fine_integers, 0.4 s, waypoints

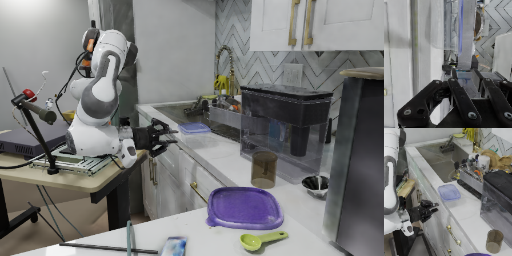R 513 -333 79, 64 76 -13, 9 10 99, 31. Camera 806 -1202 368, -24 93 -27, 97 25 0
51347,-33266,7940,7268,19476,17090,3118

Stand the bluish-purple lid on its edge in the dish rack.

52369,-29575,7354,7170,19561,17060,3135
